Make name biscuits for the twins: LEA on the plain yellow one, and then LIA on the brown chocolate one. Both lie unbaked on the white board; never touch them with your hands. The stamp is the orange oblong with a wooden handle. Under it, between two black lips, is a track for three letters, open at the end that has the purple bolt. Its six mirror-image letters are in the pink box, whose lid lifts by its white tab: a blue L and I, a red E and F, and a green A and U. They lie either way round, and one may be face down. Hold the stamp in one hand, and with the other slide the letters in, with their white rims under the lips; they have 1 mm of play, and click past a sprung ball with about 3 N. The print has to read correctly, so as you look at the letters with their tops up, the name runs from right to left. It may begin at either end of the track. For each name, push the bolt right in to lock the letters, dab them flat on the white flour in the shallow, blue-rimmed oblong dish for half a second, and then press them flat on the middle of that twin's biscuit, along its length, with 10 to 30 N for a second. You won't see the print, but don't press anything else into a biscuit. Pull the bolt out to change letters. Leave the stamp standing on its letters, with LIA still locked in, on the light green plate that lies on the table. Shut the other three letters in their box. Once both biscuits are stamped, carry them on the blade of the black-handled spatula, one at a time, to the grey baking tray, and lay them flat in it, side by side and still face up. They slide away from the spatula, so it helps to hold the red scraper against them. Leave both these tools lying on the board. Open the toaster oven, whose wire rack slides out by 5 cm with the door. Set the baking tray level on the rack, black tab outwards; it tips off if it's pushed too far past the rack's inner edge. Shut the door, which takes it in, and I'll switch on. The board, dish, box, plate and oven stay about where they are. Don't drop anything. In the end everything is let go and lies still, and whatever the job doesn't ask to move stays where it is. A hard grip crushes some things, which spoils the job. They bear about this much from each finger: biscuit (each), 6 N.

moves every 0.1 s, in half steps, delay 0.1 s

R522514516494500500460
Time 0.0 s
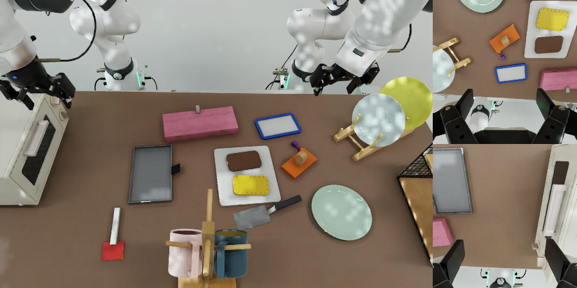C554 R400643377500600510400501493088e399584489 L579639393497598521401500489087e601585494

R542528531488498498460
R543528535486498498460
R555534553484500498470
R559534565480500498484
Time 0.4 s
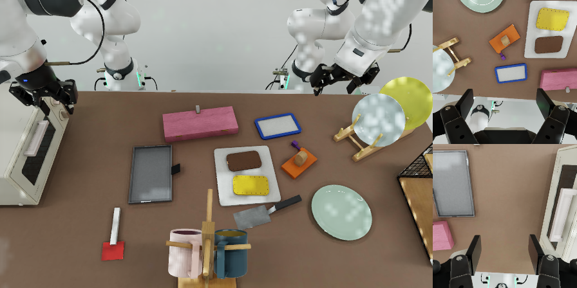C554 R404646378501600507400501492050e399584493 L579639393497598521401500489087e601585494

R567538573478500498500
R553530565480500498500
R553534567480500498500
R553536565478500496500
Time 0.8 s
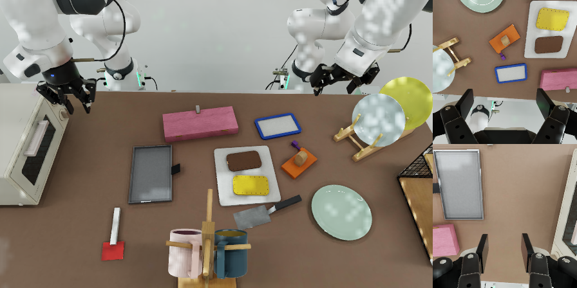C554 R413651384501600498400501491040e399582504 L579639393497598521401500489087e601585494

R559542567476500496500
R549534559482502496500
R553534563480502496500
R555532563480502496500
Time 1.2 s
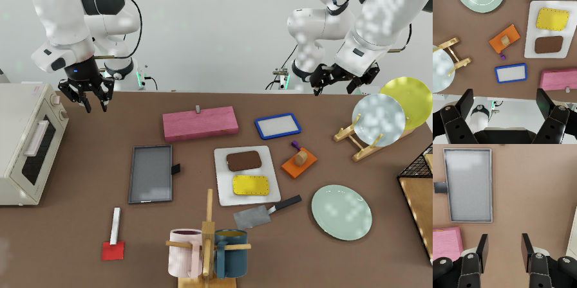C554 R421657391502599490401501490040e398581515 L579639393497598521401500489087e601585494

R563538565476500496500
R551530557480500496500
R551532561480500496500
R553532561478500494500
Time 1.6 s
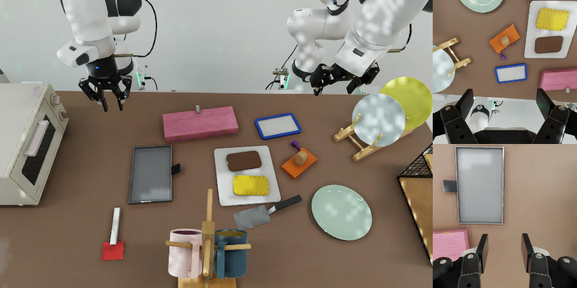C554 R430663397503598482401501488040e397582524 L579639393497598521401500489087e601585494

R561536565476500494500
R549528557480502494500
R549528559480502494500
R551528559480502494500
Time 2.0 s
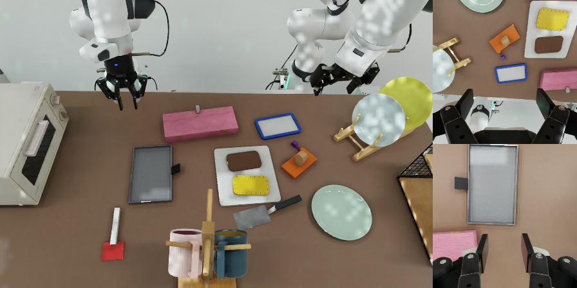C554 R439669405504596472401501487040e396584533 L579639393497598521401500489087e601585494

R559534561476500494500
R547526553480500494500
R547528557480500494500
R549528557480502494500
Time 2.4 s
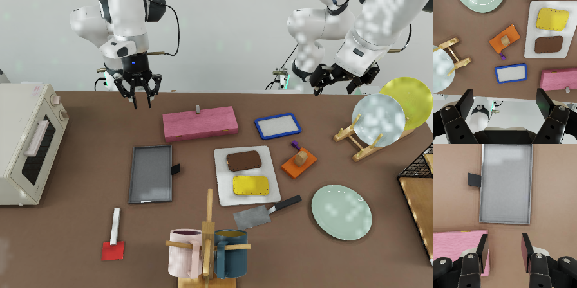C554 R447674410505594465401501486040e396586538 L579639393497598521401500489087e601585494

R557532561476502494500
R545524551480502494500
R543526553480500494500
R543526553478500494500
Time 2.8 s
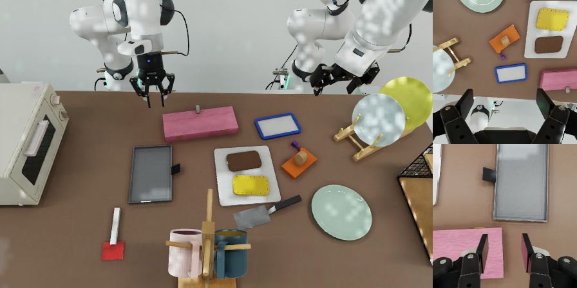C554 R456680418507590457401501485040e396588543 L579639393497598521401500489087e601585494

R553530557476500494500
R541522549480502496500
R541524549480502496500
R541522547478502496500
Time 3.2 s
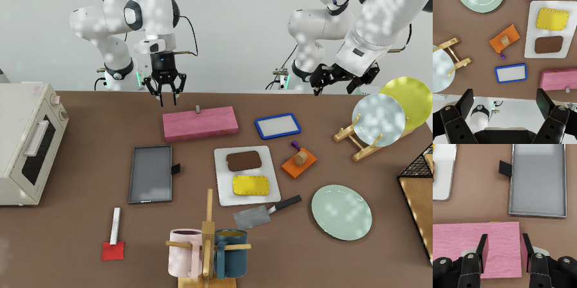C554 R464686424509586451401501484040e398589547 L579639393497598521401500489087e601585494

R549526549474502496500
R533520537478502496500
R531520533476502498500
R530518526474502498500
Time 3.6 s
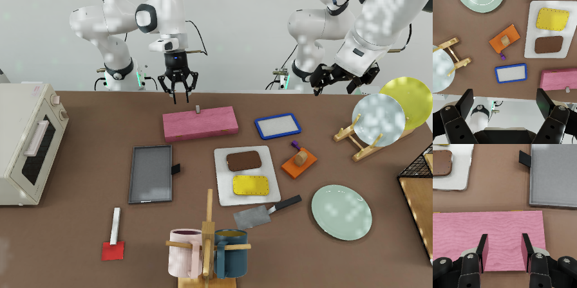C554 R475692434512582444402502483040e401591550 L579639393497598521401500489087e601585494

R536520527474502498500
R530516520476502500500
R522510514476502500500
R516504506478504500500
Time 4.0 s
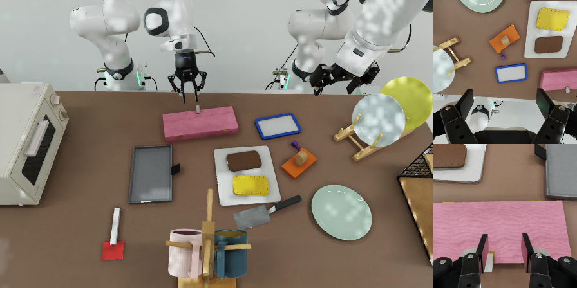C554 R482697440513578439402502482040e406594554 L579639393497598521401500489087e601585494

R514500502478504500500
R510496498480502500500
R510492494482502500500
R508488492484502498500
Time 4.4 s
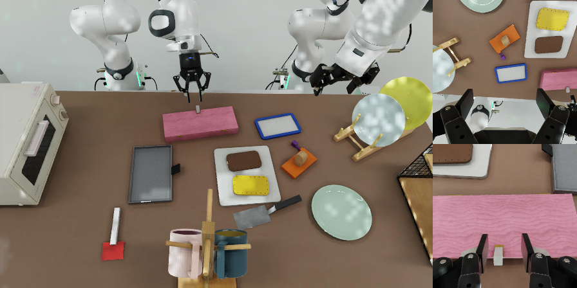C554 R485700443513575435402501482040e409596558 L579639393497598521401500489087e601585494

R508488492484502498500
R510488492484502498500
R512488492484502498500
R510486490484502500500
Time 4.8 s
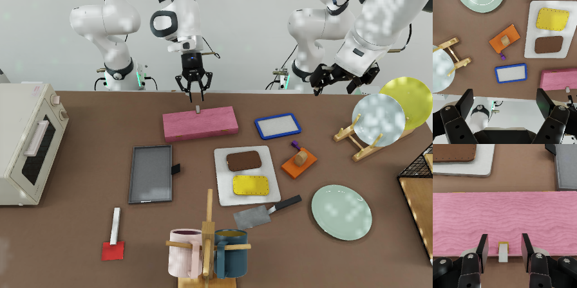C554 R486702445513573434402501482040e411598559 L579639393497598521401500489087e601585494

R506482486486502500500
R504480482488502498500
R504478482488502498500
R504480482490502498500
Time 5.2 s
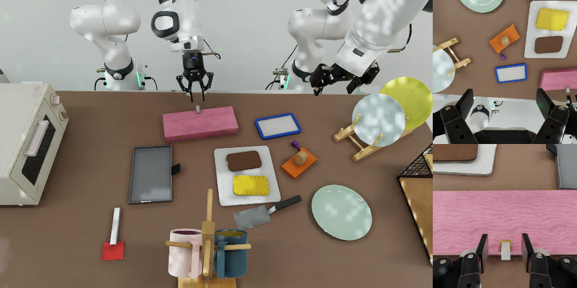C554 R487702445513572432402501481040e412599561 L579639393497598521401500489087e601585494

R502480482490502498500
R502482484490502500500
R502486488492502500500
R502490494
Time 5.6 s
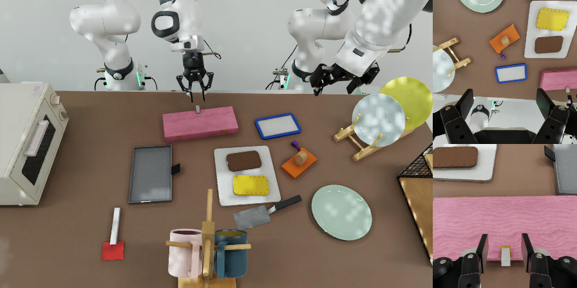C554 R487700444513570430402501482040e413600562 L579639393497598521401500489087e601585494

R500496498
hold
hold
R500504502
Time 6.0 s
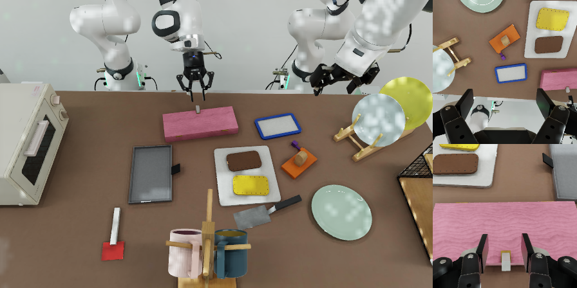C554 R487699443513568428402501483040e413602564 L579639393497598521401500489087e601585494

R500504502
R500504502
R500504502
R500504502
R500504502
R500504502
R500504502
R500504502
R500504502
R500504502
R500504502
R500504502
R500502502
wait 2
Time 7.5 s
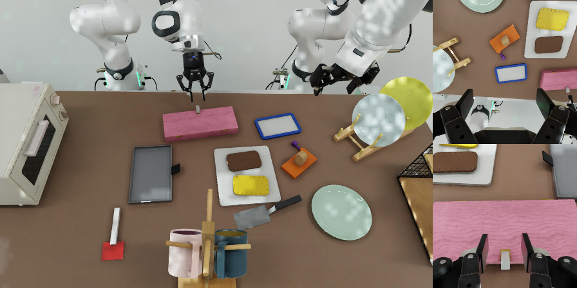C554 R487700443513569429401501483040e413602564 L579639393497598521401500489087e601585494

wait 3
R500508508492498500500
R500516512482498498500
R498532516474498498500
R490536512466498497500
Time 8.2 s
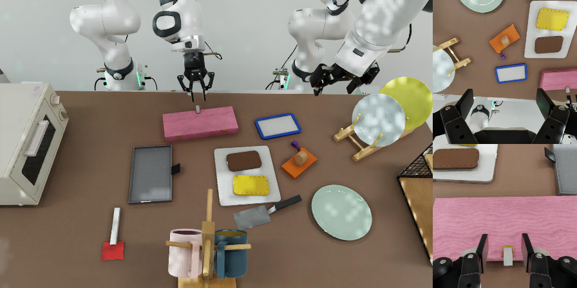C554 R488702445514569429402501482040e414603565 L579639393497598521401500489087e601585494

R480528498462500497500
R476508484466500497500
R478498476474500498500
R484496474480500498500
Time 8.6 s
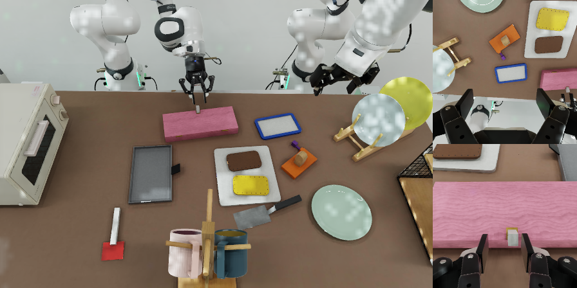C554 R488709449514561422402500481040e418611572 L579639393497598521401500489087e601585494

R488502476486500496500
R490506480490500496500
R490508480490500496500
R490508480490500496500
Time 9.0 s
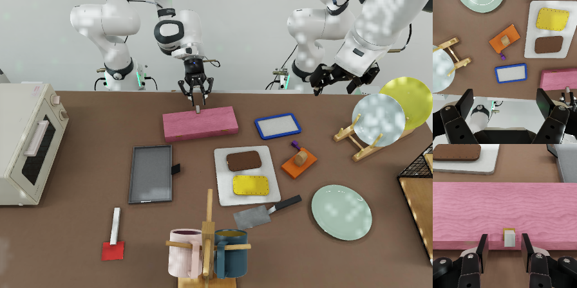C554 R487711449515559421402499481040e420615574 L579639393497598521401500489087e601585494

R492506482490500496500
R492500482490502498500
R494492482490502498500
R496488482488500496500
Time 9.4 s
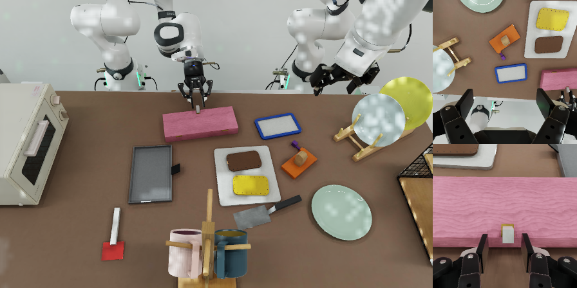C554 R487714448514560421402499481040e422615574 L579639393497598521401500489087e601585494

R496488482488500496500
R496488482488500496500
R496486482488500496500
R494486482490500498500
R494488486492500500500
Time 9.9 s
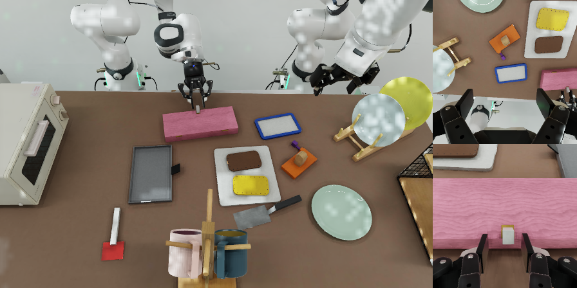C554 R487713448515558420402500482040e423617575 L579639393497598521401500489087e601585494

R494492490
R498496498
hold
R500504504
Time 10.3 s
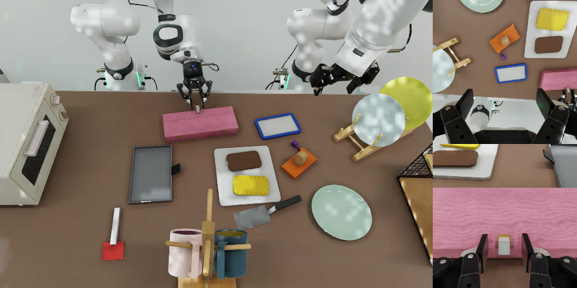C554 R486712446515555418402499482040e423620577 L579639393497598521401500489087e601585494

R500504504
R500504504
R500504504
R500504504
R500504504
R500504504
R500504504
R500504504
R500504504
R500502504
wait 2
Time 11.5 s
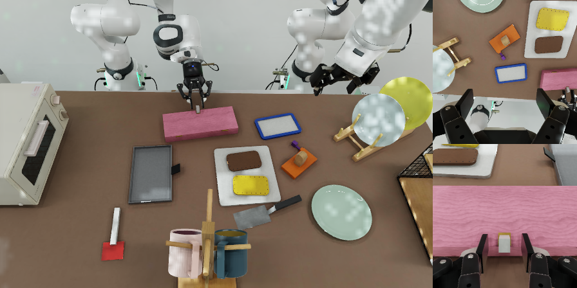C554 R486712446515555418402500482040e423620576 L579639393497598521401500489087e601585494

hold
hold
R500498500498500500460 L500500500500500500467
R500500500498500500460 L500500500500500500467
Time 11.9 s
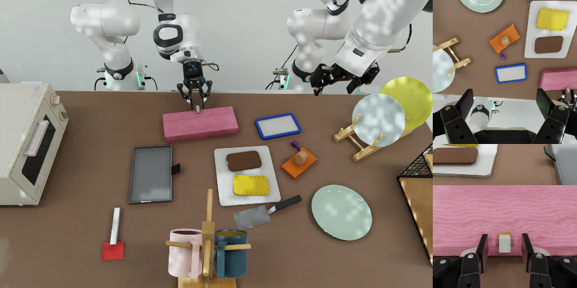C554 R486712446515556419402500482039e423619576 L579639393497598521401500489086e601585494

R500500500498500500462 L500500500500500500469
R500500500498500500477 L500500500500500500485
R500500500498500500487
R500500500498500500487
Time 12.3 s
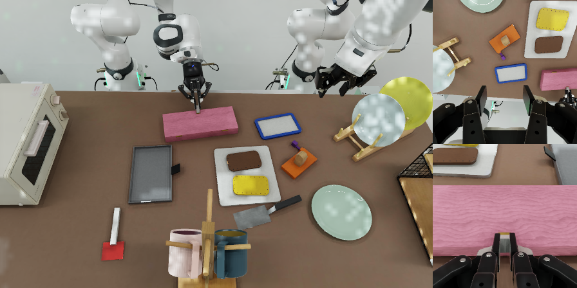C554 R486712446515556419402500482013e423618575 L579639393497598521401500489054e601585494

R500500500498500500487
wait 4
R500490498510500502490
R500480494520500504490
R500466490536500507490
R500458490550500509490
R502462490562500511490
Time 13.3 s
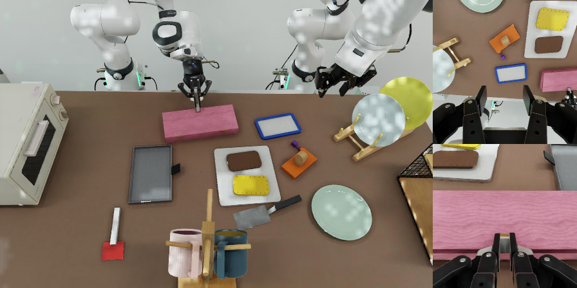C554 R486707445514560421402499481013e420613572 L579639393497598521401500489054e601585494

R504472490568500511490
R510478486570500511490 L498530500498492498500
R512480480568500511490 L498560498494484498500
R514484478560500511490 L498586498492476496500
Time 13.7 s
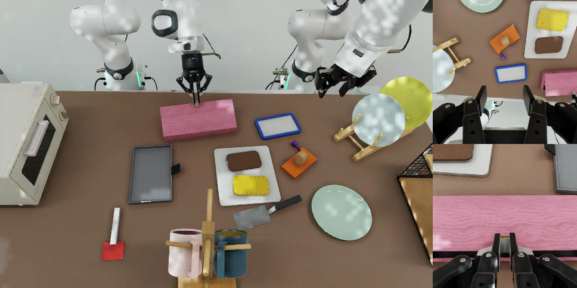C554 R486700442511579440402500482013e410594554 L578640392497598521401500488054e601585494

R512488478554498509490 L498600504490472496500
R512490480550498509490 L498600512490470496500
R512492478548498507490 L498596518488470496500
R512492476546500507490 L498592522488470496500
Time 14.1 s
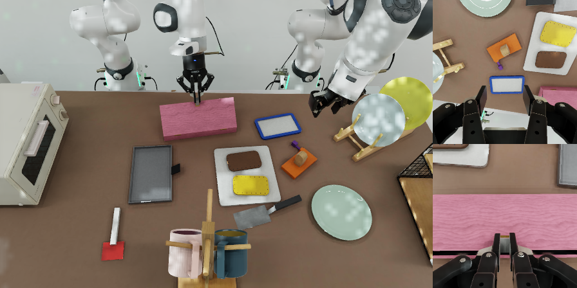C554 R487695439507592462402500482013e407586538 L578658389497599517404501473054e601585495

R512492472546500507490 L498590522488470494500
R511492468546500507490 L500590520488470494500
R511492464544498507490 L500590518486470494500
R509492458544498507490 L502592516486470494500
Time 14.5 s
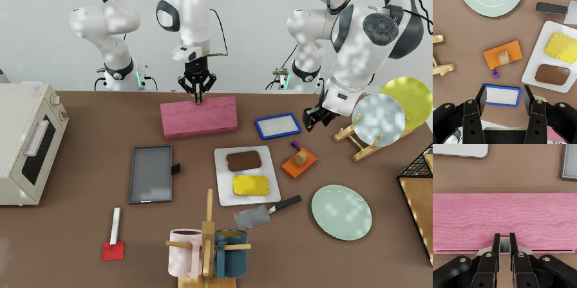C554 R488693437504597477402500482013e407584528 L577670390497599512408502461054e600584498

R507494454542500507490 L504592516486470494500
R505494452540500507490 L506590516488470494500
R503496448540502507490 L506588514488472492500
R501496446540502507490 L506588510488472492500
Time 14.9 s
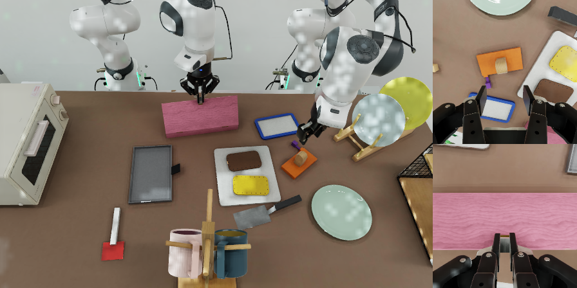C554 R490691434500600496402500481013e410582515 L576687390496600507416501446054e600584498

R499496442540502507490 L504590508488472492500
R495498444534502505490 L504578504488476492500
R493500440534502505490 L504552502492484494500
R493502438536502507490 L504528498496490496500
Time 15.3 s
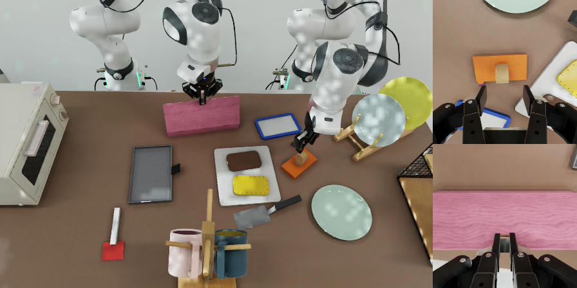C554 R492689431498599511402500481013e412583502 L576699392499600501423500437054e600584498

R491500434538502507490 L504510496498496496500
R491502430538502509490 L504502492
R489506428536502509490 L504502492
R487510428534502509490 L504502492
